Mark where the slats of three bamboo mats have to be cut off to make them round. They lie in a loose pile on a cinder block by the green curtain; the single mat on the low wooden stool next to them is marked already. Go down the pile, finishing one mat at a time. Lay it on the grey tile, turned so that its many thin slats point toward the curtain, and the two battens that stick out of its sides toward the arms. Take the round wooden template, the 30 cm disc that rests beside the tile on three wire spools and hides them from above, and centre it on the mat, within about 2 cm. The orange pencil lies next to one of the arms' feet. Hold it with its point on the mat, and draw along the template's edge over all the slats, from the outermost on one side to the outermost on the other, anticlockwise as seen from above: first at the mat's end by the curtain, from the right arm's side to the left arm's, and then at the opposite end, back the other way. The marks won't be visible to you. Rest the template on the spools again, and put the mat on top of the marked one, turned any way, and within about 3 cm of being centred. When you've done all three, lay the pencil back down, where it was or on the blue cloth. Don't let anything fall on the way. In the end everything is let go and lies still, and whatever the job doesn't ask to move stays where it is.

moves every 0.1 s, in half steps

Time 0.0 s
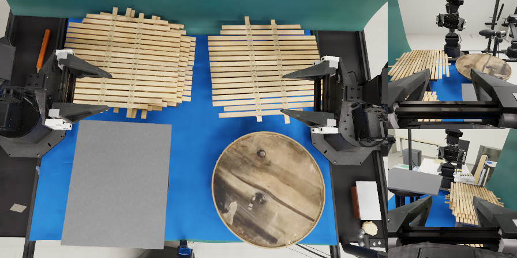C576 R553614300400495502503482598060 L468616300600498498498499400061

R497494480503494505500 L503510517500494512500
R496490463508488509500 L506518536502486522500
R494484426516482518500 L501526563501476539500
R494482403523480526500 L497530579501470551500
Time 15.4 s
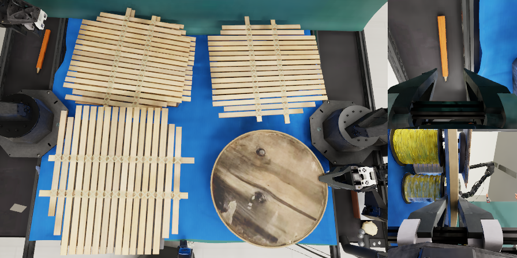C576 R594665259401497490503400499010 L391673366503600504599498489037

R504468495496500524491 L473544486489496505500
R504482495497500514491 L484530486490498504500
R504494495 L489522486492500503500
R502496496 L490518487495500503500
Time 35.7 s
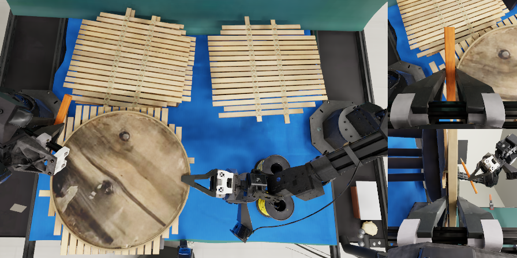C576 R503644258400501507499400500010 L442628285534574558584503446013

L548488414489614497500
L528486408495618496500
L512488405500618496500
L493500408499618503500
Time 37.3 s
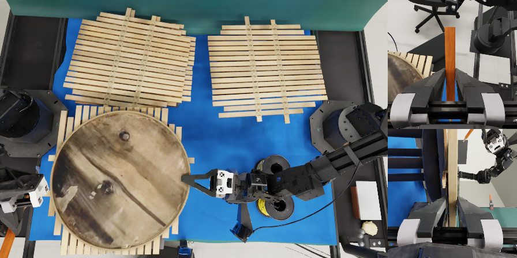C576 R503644258400501507499400500010 L430622232506560420401495489013

L527466479460506480500
L523498491476500491500
L520520497487496498500
L514534500493494504500
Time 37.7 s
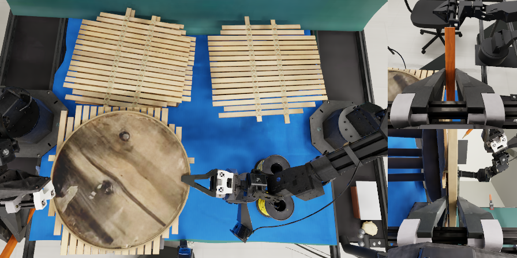C576 R503644258400501507499400500010 L432620230508549413400502492013

L513536502496496505500
L513524502496496505500
L510512501498494504500
L507504500497494502500
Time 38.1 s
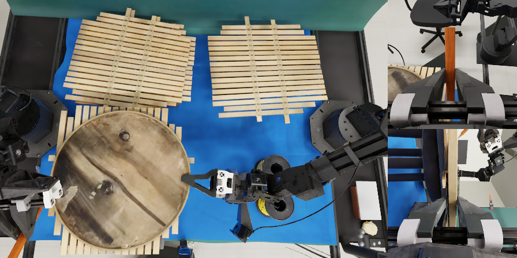C576 R503644258400501507499400500010 L434625231508548413400501492013

L504504500
L502504499
hold
hold
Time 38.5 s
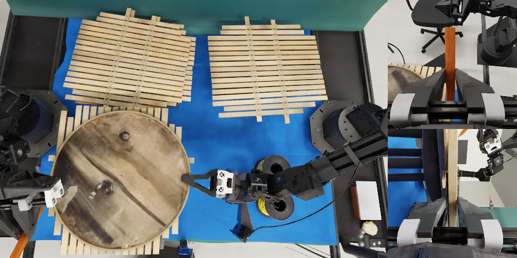C576 R503644258400501507499400500010 L434625231509548413400500490013

hold
hold
hold
hold
L504508502
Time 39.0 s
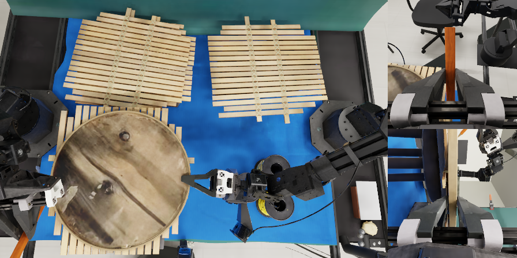C576 R503644258400501507499400500010 L434625231509547412400500490013

L508514505501500502500
L512520504
L512522504
L509520499
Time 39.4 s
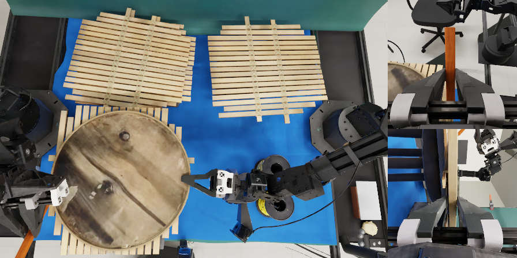C576 R503644258400501507499400500010 L435628231508548412400500490013

L507518496
L507512496
L503508498
L502506499
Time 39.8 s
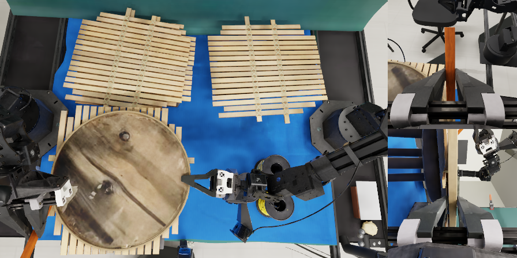C576 R503644258400501507499400500010 L436629231509547412401500490013

L499504498
L499504498
L500504500
L500504500
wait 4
L503502489
L508504479
L513502471
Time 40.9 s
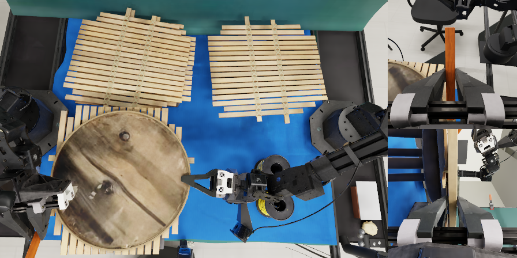C576 R503644258400501507499400500010 L437631229508549413401498490013

L515492467498498497500
L519486467495496496500
L521484466495496496500
L522484467495496496500
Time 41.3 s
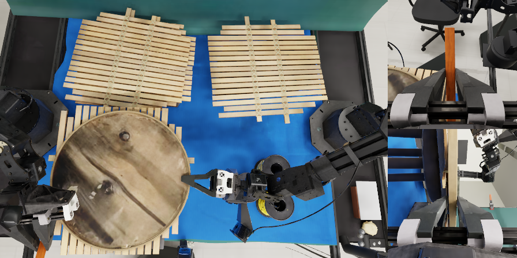C576 R503644258400501507499400500010 L439633224509549413401498488013

L522484467495498496500
L522484467495498496500
L522482467495498496500
L525480468495496496500
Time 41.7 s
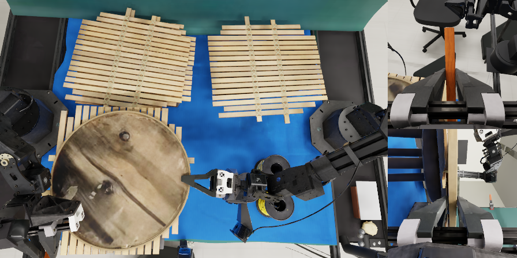C576 R503644258400501507499400500010 L442633219510549413401498487013

L526480470495496496500
L529480470495496496500
L530480472493496497500
L530480472495496496500
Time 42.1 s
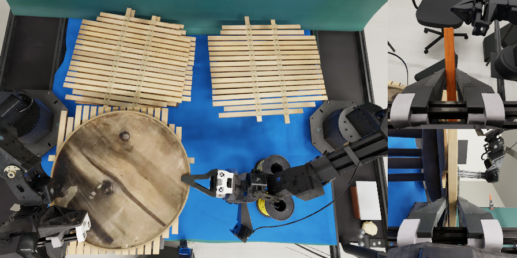C576 R503644258400501507499400500010 L446633214512548413401498485013

L531478474494496494500
L531480474494496494500
L532478476495496496500
L532480476495498496500
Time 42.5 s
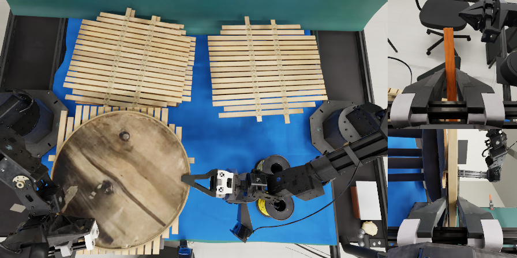C576 R503644258400501507499400500010 L451633211514548413401498483013

L533478477495496496500
L535478481495496496500
L535478481494496494500
L538478481494496494500
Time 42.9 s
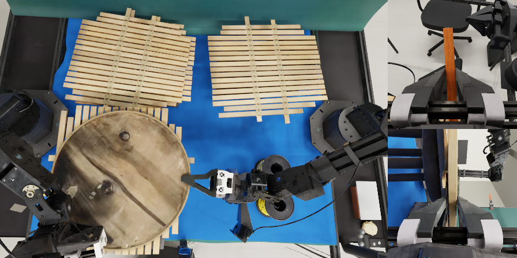C576 R503644258400501507499400500010 L455634207514548413402497482013

L540478485496496493500
L541476486496496493500
L542476488497494495500
L543478490497494495500
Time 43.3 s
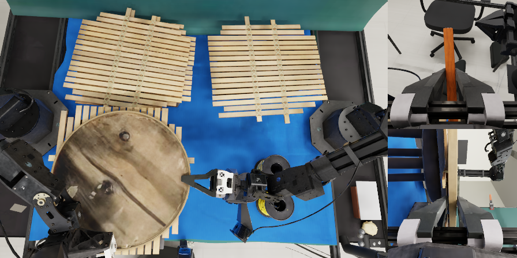C576 R503644258400501507499400500010 L460634204516548414402498481013

L543476490495494496500
L542476493495494496500
L543474494495494496500
L534474498495496496500
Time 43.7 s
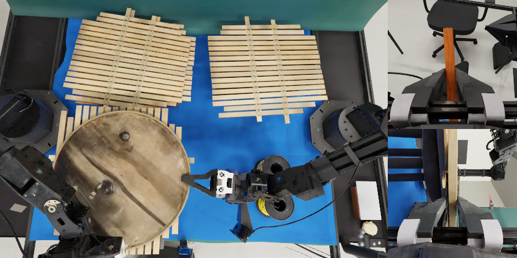C576 R503644258400501507499400500010 L465634202517548414402498480013

L524474501494496494500
L518474506495496496500
L516474507494496494500
L516474507497496495500
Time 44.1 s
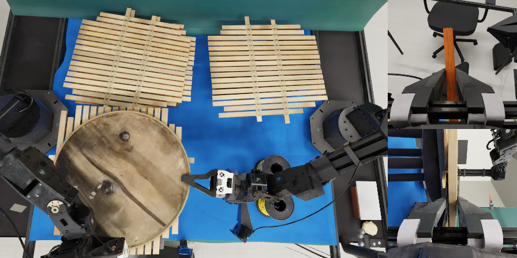C576 R503644258400501507499400500010 L465634202517547413402498480013

L515476505497498495500
L515478505497498495500
L511482507497498495500
L509488506
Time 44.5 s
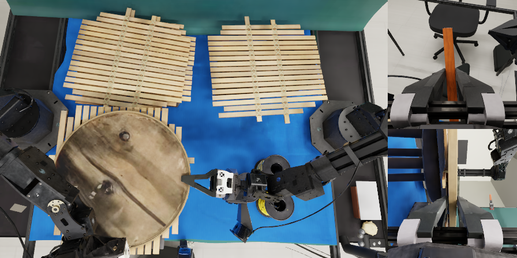C576 R503644258400501507499400500010 L466632202518546413402498479013

L505488504
L505492504
L501494502
hold
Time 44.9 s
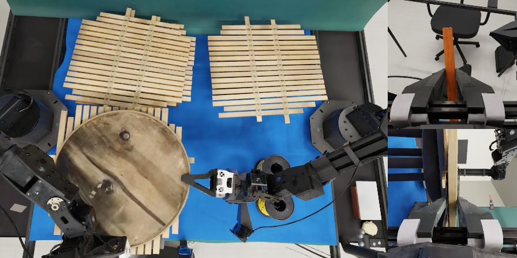C576 R503644258400501507499400500010 L467631202519545413402499479013

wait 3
L499484494
L497464492
L495472491511490507500
L490490492521482515500
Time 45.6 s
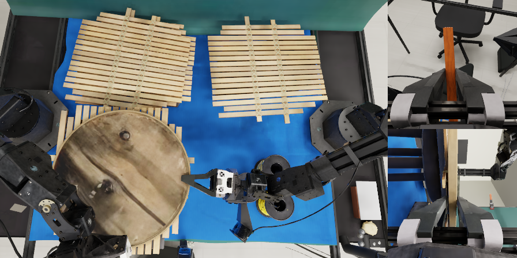C576 R503644258400501507499400500010 L469627203522548415403499475013

L495504491525472513500
L501504490526462508500
L510494494518456498500
L515480498509454488500
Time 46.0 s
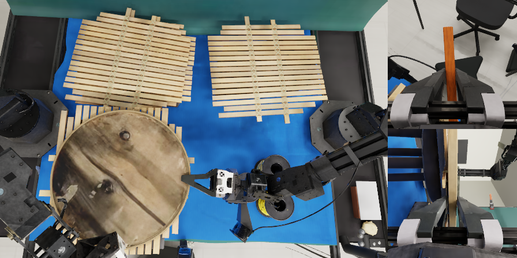C576 R503644258400501507499400500010 L472628205540561432416495446013

L510482505506456482500
L507488512507460481500
L499504522510460482500
L495520534513460483500
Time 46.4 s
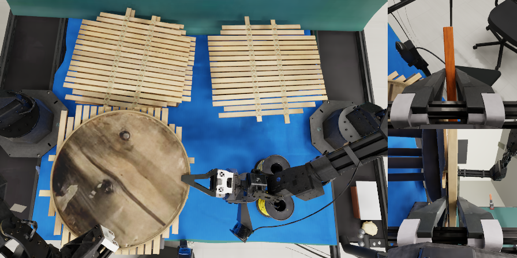C576 R503644258400501507499400500010 L476625209561559447435499424013

L493510530504464476500
L493490523495468470500
L486474508485480465500
L481464495479488462500
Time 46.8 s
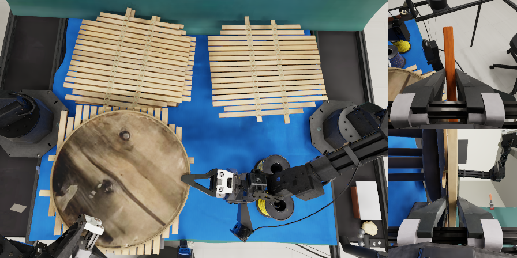C576 R503644258400501507499400500010 L477621215582543462458500409013

L479486489485498472500
L480510491493504481500
L484532493501506490500
L486540497504506495500
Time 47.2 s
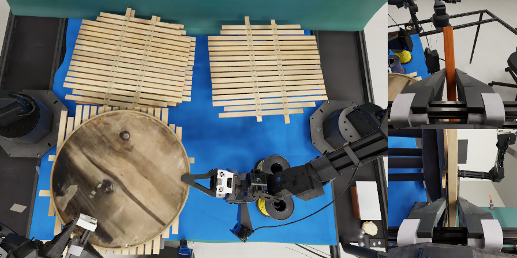C576 R503644258400501507499400500010 L476620216586531460459498409013

L487534494504504500500
L487528494506504501500
L489524493
L489524493506504501500
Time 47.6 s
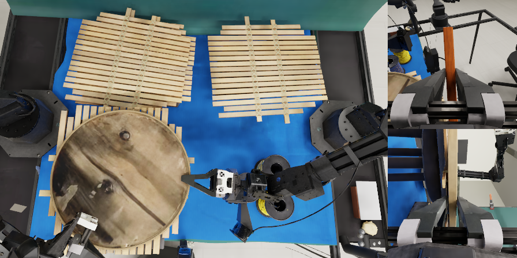C576 R503644258400501507499400500010 L476621215586530460458498409013

L489524493
L489522493
L489520493
L491514494
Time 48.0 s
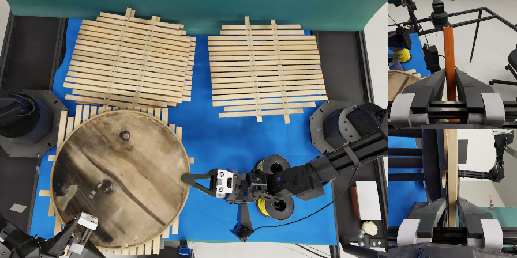C576 R503644258400501507499400500010 L475623216586531460458499409013

L494508494
L498504497
hold
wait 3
L500508504
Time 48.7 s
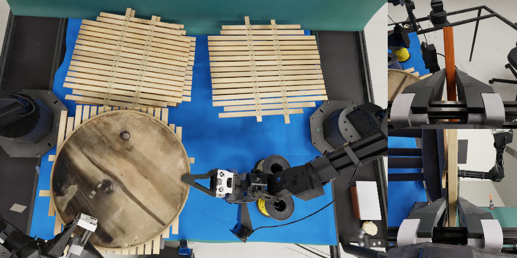C576 R503644258400501507499400500010 L475624215586532459457500410013

L502518511
L503524512
L504524514
L510522513
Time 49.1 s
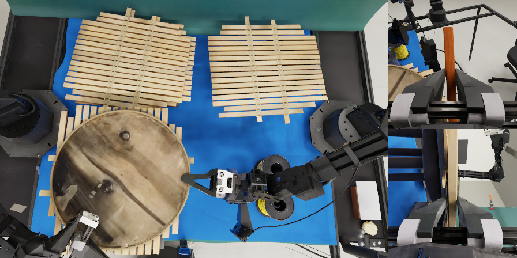C576 R503644258400501507499400500010 L474628216585532458456499410013

L512518509
L511510507
L509506506
L506504506
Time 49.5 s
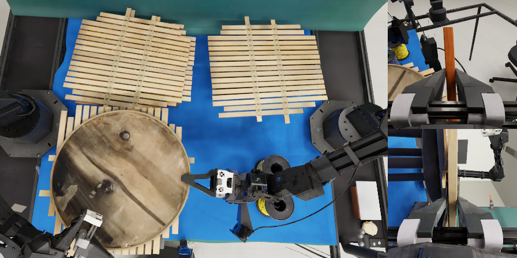C576 R503644258400501507499400500010 L475629216585531458456500410013

L506502506
L506504506
L506504506
L506500506
L503502505
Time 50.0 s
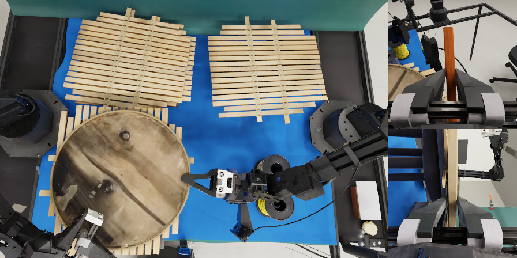C576 R503644258400501507499400500010 L475629216585531459456500410013

L502502503
hold
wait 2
L501504502
L501508502
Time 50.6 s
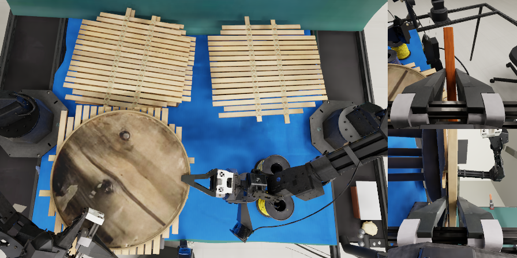C576 R503644258400501507499400500010 L476630217586531459457500410013

L501508502
L500506500
L498506501
L497504499
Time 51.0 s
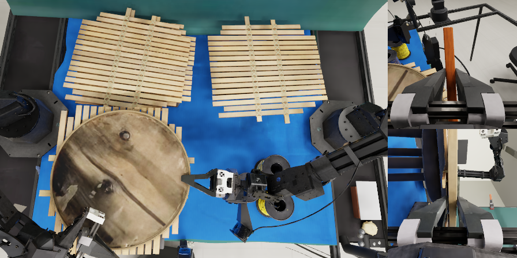C576 R503644258400501507499400500010 L476630217586531459457499410013

L498504501
L498504501
hold
L510502501500492500500
L523498502499484498500
L530496503498480497500
L534488502497478492500
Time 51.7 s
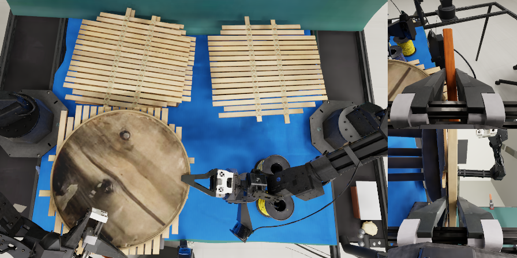C576 R503644258400501507499400500010 L479633218589532467465500406013

L538482505496478490500
L536478506496476490500
L536476506495476491500
L537478507496476493500
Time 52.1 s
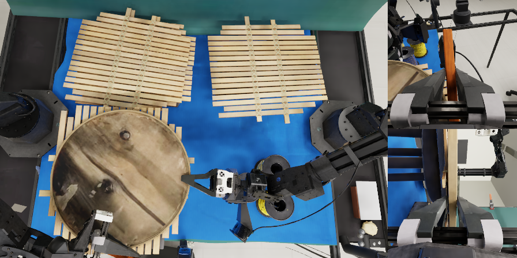C576 R503644258400501507499400500010 L484633219593529478476501403013

L536478508496478493500
L537478510496476493500
L536476513496476493500
L537478515496476493500
